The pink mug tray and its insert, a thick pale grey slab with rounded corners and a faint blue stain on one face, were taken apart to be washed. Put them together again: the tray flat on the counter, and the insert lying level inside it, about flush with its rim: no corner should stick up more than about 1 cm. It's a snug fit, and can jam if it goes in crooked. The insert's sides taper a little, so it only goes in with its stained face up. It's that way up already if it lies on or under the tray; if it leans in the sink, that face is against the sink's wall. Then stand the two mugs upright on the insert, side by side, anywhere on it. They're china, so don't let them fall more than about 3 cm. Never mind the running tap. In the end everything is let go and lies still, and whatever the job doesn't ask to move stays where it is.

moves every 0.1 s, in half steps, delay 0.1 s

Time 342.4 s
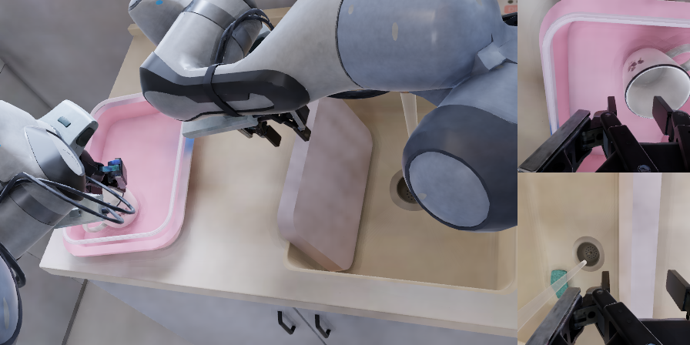C555 R457693383532594486409534524059e525606317 L376686371495596526400496496042e419559268

hold
hold
R500516498 L500518502
R502534498 L500538508
R502550500 L499558514
R502562500 L500570520
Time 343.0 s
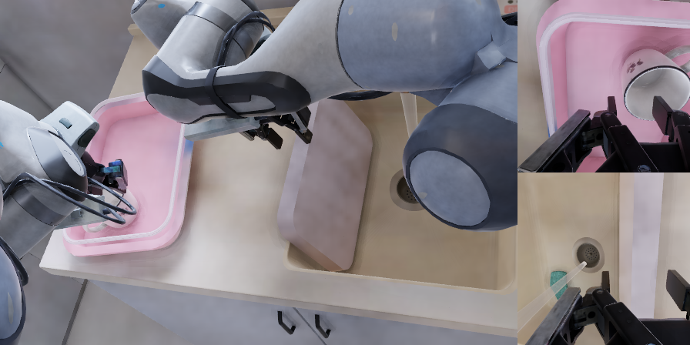C555 R458696382532594486409534523059e526607317 L376689371494597525400496494042e419560271

R502566502 L499576524
R501570504 L495576525
R500552508 L494552521
R498534510 L495530515
R496518511504502501460 L498510510503504496460
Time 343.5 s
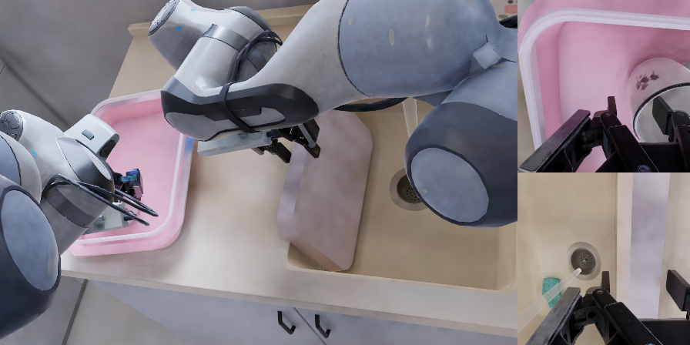C555 R459705381532594485409534522059e526608318 L375701374493597524400495494042e419565280

R496510511504502501460 L501498506503504496460
R496508511504502501460 L503494505503506496460
R496508509504502501460 L504496501503506496475
R496508507502500500472 L504498499501504496490
R496508507502500500471 L502498498500504498493
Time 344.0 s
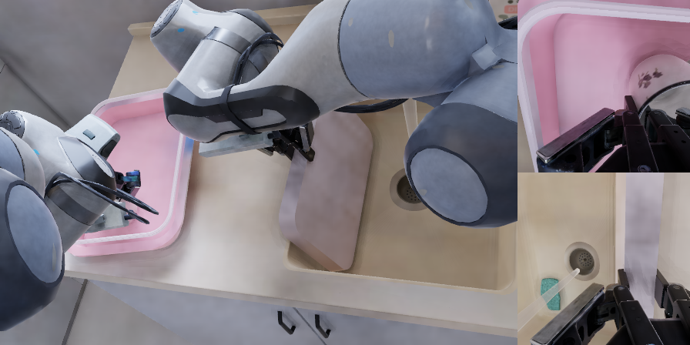C555 R459705382531594486409534523028e526608319 L375701376494597525400496495008e419566281

R496508507502500500471 L505498497500502498493
R496508507 L505498497500502498493
R497508505 L505498497
R495508503 L505498497
R496508501 L505498495
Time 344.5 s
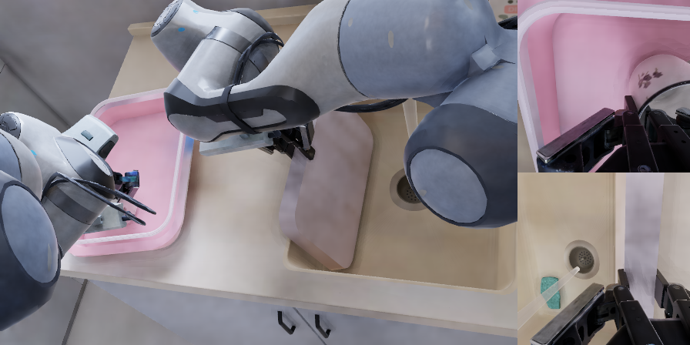C555 R459705383531594486409534523028e526608319 L375701376495596526400496496008e418566280

R496508501 L505498495
R498494502 L503472496
R500478500501500504490 L503446496
R502466500 L498416498
R505454497501500506490 L492390498
R507446493500500508490 L488382498
R510424490501500513490 L472372496
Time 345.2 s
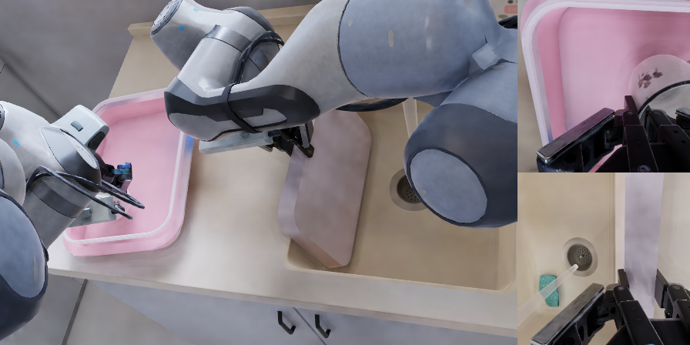C555 R458704384530595488408532524029e527606318 L375691376497597526400497498008e418562275

R516406483501500516490 L458370495
R519392475500500518490 L427380497499494504493
R525386466498500520490 L402392500499494504493
R527400459494500517490 L406420501497494504493
R527420457493500513490 L418446502497496505493
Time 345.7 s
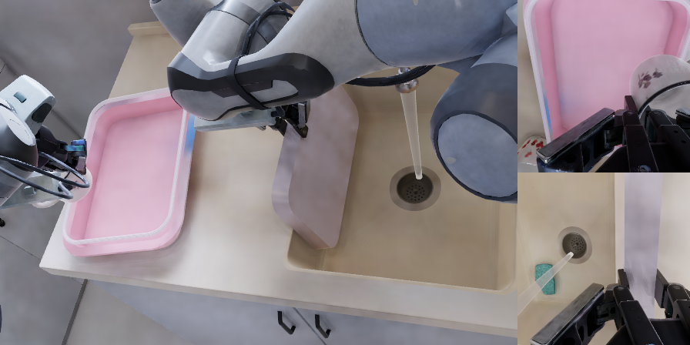C555 R459691387520598494406521526029e533595317 L364671376498596527400499496008e416558266

R523442456492498509490 L438464504497498505493
R517456459490498508490 L452474504497500505493
R512464462490496508490 L458480504497500505493
R510466463490496508490 L460484506497500505493
R509464465490496508490 L460484506497500505493
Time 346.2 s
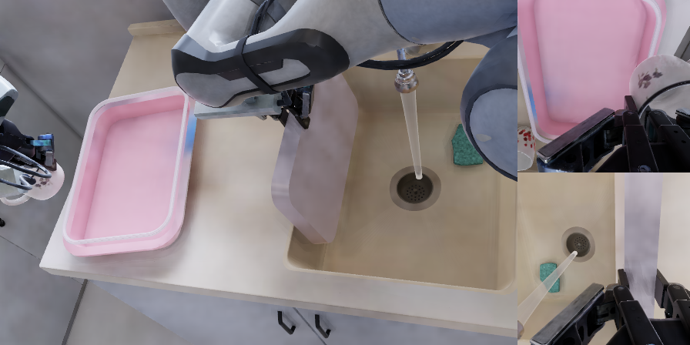C555 R461686386517598494405518527029e537588315 L357666375498596527400499496008e415557265

R509462465491496506490 L462486506497500505493
R511458468493496507490 L462486508497500505493
R509460467493496507490 L463488509497500505493
R509464467491496506490 L468492508497500505493
R509466467491496506490 L472496508497498505493
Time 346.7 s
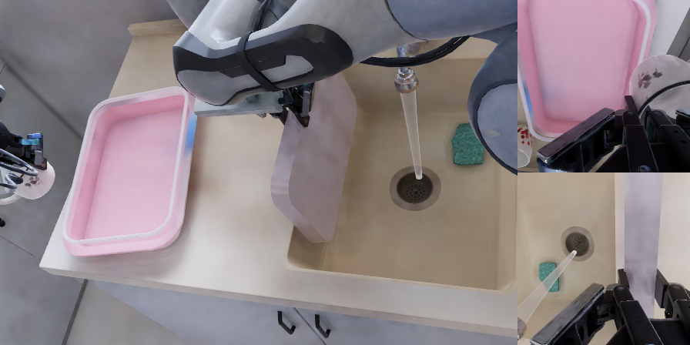C555 R461684386516599495405517527028e539586314 L354664375498596527400499497008e414558265

R509470467491496506490 L476498509497498505493
R509472467491496506490 L476500509497498505493
R509472467491496506490 L476500509497498505493
R510472473493498505490 L476500509497498505493
R508478481 L480500508497498505493
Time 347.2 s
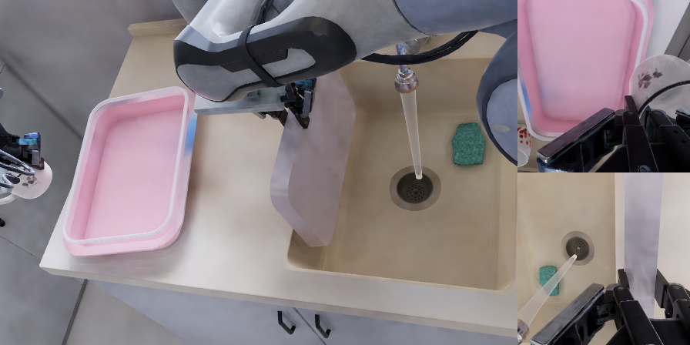C555 R462682383514599492405515525028e540584314 L353664375498596527400499496008e414558265

R504490489 L486500507497500505493
R501500494 L495500505
R498506500
R495508503 L504498499
R495506505 L503498496
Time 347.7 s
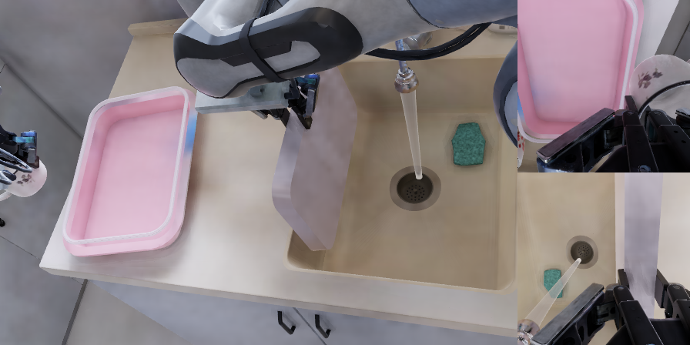C555 R463680381514599491404516525028e542581312 L351664377496597525400496497008e414559267

R494504507 L501498496
R494504507 L501498496
R494504507 L503498496
R495504505 L503498496
R495504505 L505498497
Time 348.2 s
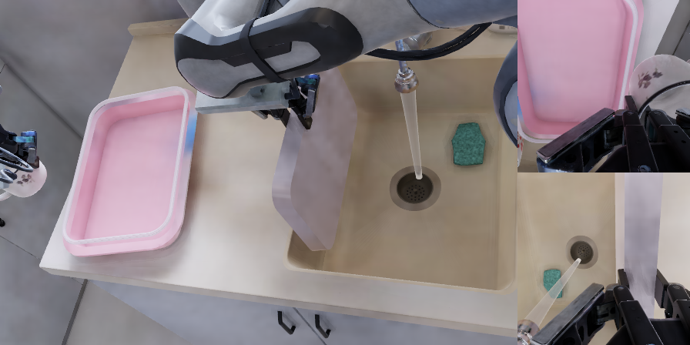C555 R463680381514599491404515525028e542581312 L351664377495597525400496496008e414559267

R495502505 L505498497
R495500505 L505498497
R495500503 L505498497
L503498496
L503498496
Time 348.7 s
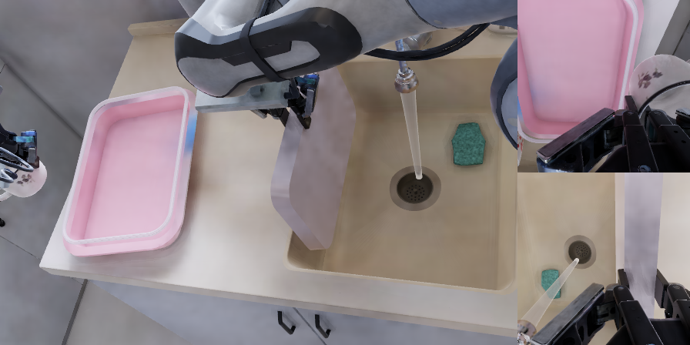C555 R462681382513599491404515525028e541582313 L351664377495597525400496496008e414559267

L503498496
L503498496
L503498496
L503498496
L503498496
R504498501 L503498496
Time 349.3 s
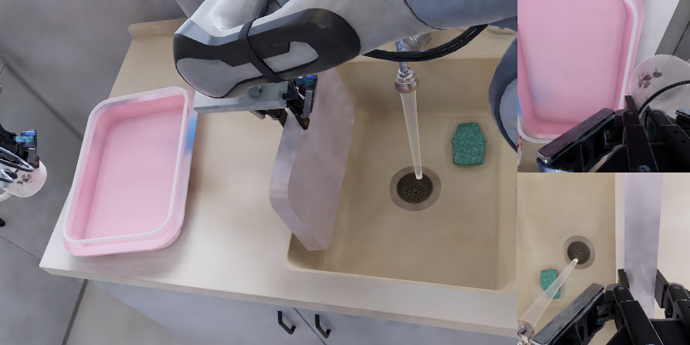C555 R462681382513599491404515525028e541582313 L351664377495597525400496496008e414559267

R504498501 L503500496
R504498501
R504500501
hold
hold
hold
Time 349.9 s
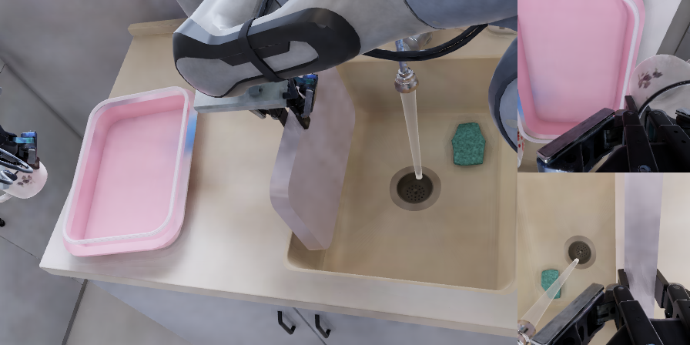C555 R462680382513599491404515525028e542581312 L351664376496597525400497496008e414558266

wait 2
R503454496503498505490
R505408495506498509490
R502370490510492522490
R505348485512488533490
R504366480512484543490
R502396480513482548490
